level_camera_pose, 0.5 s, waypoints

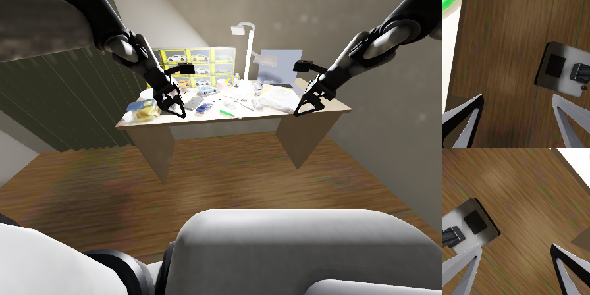R 275 211 401, -34 91 23, 56 0 83, 89. L -140 216 402, 40 91 12, 31 -2 -95, 89. Base. Camera 419, 0 72 70, 100 0 0
R569553350466591523556500583089 L465554350540591512531498405089 B500500500

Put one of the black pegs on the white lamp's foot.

B525503501
